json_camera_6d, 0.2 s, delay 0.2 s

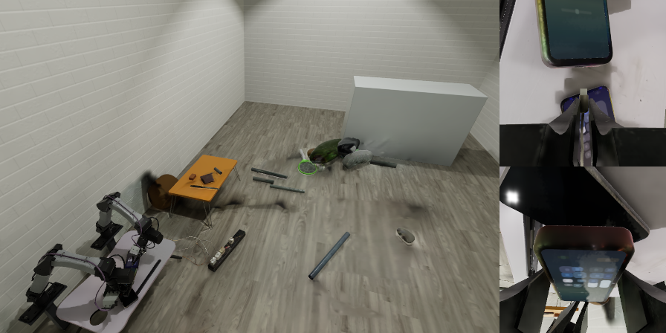R -671 631 1361, -1 71 70, -100 1 -3, 72. L -673 554 1466, -33 91 -26, -90 -39 -19, 9. Camera 1611, 0 -83 -56
{"right": {"position": [-0.671, 0.631, 1.361], "rotation": [0.024, 0.701, -0.713, -1.000, 0.007, -0.026], "gripper": 0.072}, "left": {"position": [-0.673, 0.554, 1.466], "rotation": [0.276, -0.171, -0.946, -0.901, -0.388, -0.193], "gripper": 0.009}}

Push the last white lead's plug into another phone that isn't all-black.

{"right": {"position": [-0.671, 0.631, 1.361], "rotation": [0.024, 0.701, -0.713, -1.000, 0.007, -0.026], "gripper": 0.055}, "left": {"position": [-0.664, 0.551, 1.447], "rotation": [0.251, -0.159, -0.955, -0.923, -0.338, -0.186], "gripper": 0.000}}
